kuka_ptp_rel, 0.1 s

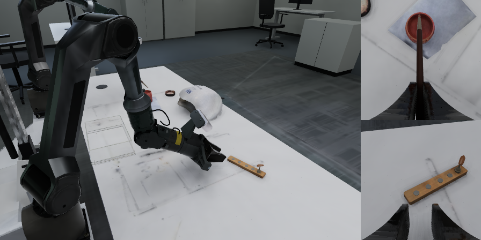R joints 25 116 -33 45 -54 -12, 403 -254 44, 84 -24 -48, -27 -96 2, 22. L joints 18 97 -66 -24 61 83, 340 323 143, 17 -26 -95, -82 -57 0, 6. Camera 58 -661 458, 42 76 -50, 88 -48 0

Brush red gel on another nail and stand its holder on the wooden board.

R: PTP_REL {A1 -0.89, A2 -0.79, A3 2.22, A4 -5.85, A5 -0.83, A6 1.54}
R: GRIP(22.8)
L: GRIP(0.0)
